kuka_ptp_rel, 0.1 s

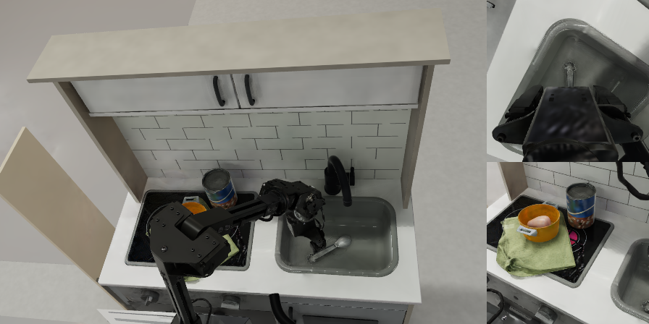R joints -36 8 30 1 49 -158, 229 -173 113, 2 -2 -100, 86 51 1, 55. Camera -201 -239 927, 59 21 -78, 12 -98 -18

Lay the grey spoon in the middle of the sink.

END
